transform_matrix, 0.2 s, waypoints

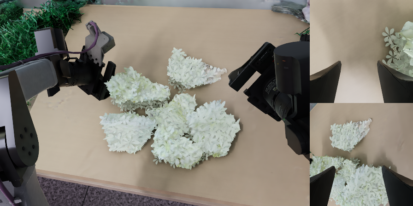R 385 -95 155, 84 17 -51, -23 -74 -63, 77. L 484 254 38, 56 -47 -68, -63 -77 1, 60. Camera 3 -9 692, 53 17 -83, 7 -99 -15
right matrix: 0.484 -0.234 0.843 0.385 -0.654 -0.737 0.171 -0.095 0.581 -0.634 -0.510 0.155; gripper: 0.077
left matrix: 0.528 -0.634 0.564 0.484 -0.425 -0.773 -0.471 0.254 0.735 0.009 -0.678 0.038; gripper: 0.060

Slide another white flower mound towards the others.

right matrix: 0.421 -0.240 0.875 0.368 -0.684 -0.717 0.132 -0.117 0.596 -0.654 -0.466 0.166; gripper: 0.087
left matrix: 0.433 -0.607 0.666 0.491 -0.437 -0.788 -0.433 0.254 0.788 -0.104 -0.607 0.111
